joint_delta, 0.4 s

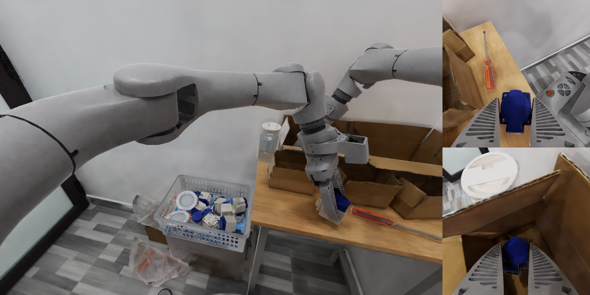R joints 59 -40 -121 -51 59 -40 70, 649 -274 71, 13 39 -91, 78 -60 -14, 52. L joints -46 -9 94 -64 -40 24 -68, 371 -303 64, -27 -40 -88, -75 66 -7, 66. Base. Camera 42 27 470, 84 -1 -54, -1 -100 0

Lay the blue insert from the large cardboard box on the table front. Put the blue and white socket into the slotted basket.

R594468491427491448512495 L437528505479448503481495
